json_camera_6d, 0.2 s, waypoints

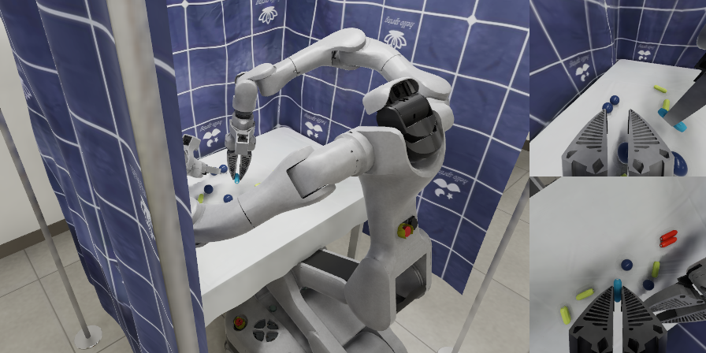R -97 -3 1435, -12 80 59, -99 -6 -13, 16. L -194 -28 1488, 39 8 92, 88 27 -39, 48. Camera 889, 0 -83 -56
{"right": {"position": [-0.097, -0.003, 1.435], "rotation": [0.068, 0.599, -0.798, -0.990, -0.056, -0.127], "gripper": 0.016}, "left": {"position": [-0.194, -0.028, 1.488], "rotation": [0.273, -0.961, -0.036, 0.881, 0.265, -0.391], "gripper": 0.048}}

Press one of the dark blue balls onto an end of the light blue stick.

{"right": {"position": [-0.093, -0.001, 1.437], "rotation": [0.157, 0.597, -0.787, -0.984, 0.026, -0.177], "gripper": 0.000}, "left": {"position": [-0.201, -0.033, 1.501], "rotation": [0.260, -0.965, -0.043, 0.893, 0.257, -0.370], "gripper": 0.048}}
